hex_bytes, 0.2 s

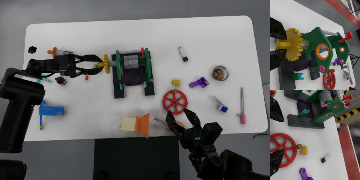R 165 751 43, -24 60 76, 96 27 10, 65. L -155 743 237, 80 56 21, 9 24 -97, 22. Camera 867, -1 99 17, 100 1 0

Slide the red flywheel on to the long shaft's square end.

7288C284A74C7936AE53A800800800800800800E9D
